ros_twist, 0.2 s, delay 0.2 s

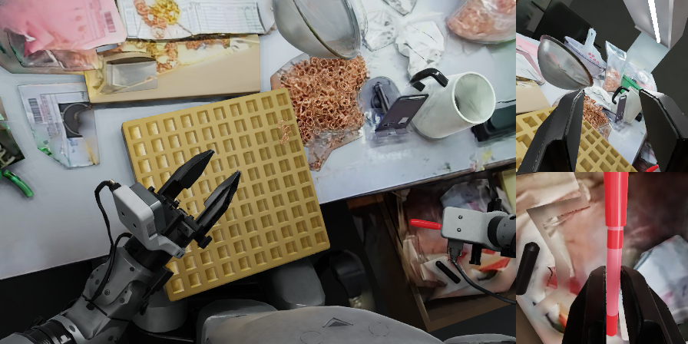R 118 -397 119, 0 -4 -100, 98 -22 1, 10. L 215 74 311, 73 -66 18, -61 -53 59, 40. Camera 164 206 856, 8 -31 -95, -4 -95 31

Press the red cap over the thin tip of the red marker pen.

right_twist: {linear: {x: 0.001, y: -0.001, z: -0.011}, angular: {x: 0.01, y: 0.02, z: -0.02}}
right_gripper: {position: 0.000}
left_twist: {linear: {x: 0.000, y: 0.000, z: 0.000}, angular: {x: 0.00, y: 0.00, z: 0.00}}
left_gripper: {position: 0.040}
